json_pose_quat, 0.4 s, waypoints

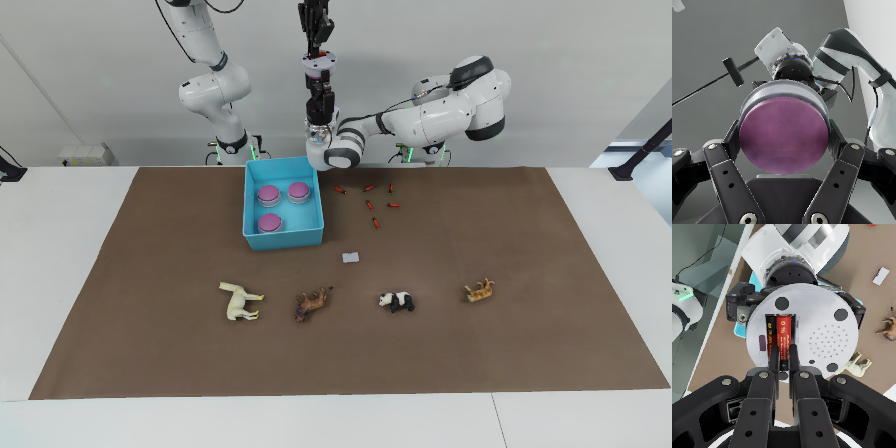R 254 -55 504, 6 -10 -99, 88 48 1, 10. L 263 -43 478, 1 1 100, -92 -39 2, 80. Camera 1052 -27 891, -58 3 -81, 2 100 2
{"right": {"position": [0.254, -0.055, 0.504], "rotation": [0.050, 0.511, 0.858, -0.026], "gripper": 0.010}, "left": {"position": [0.263, -0.043, 0.478], "rotation": [0.553, 0.004, 0.007, 0.833], "gripper": 0.080}}

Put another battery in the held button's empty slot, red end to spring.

{"right": {"position": [0.253, -0.056, 0.505], "rotation": [0.051, 0.511, 0.858, -0.025], "gripper": 0.002}, "left": {"position": [0.262, -0.043, 0.478], "gripper": 0.039}}
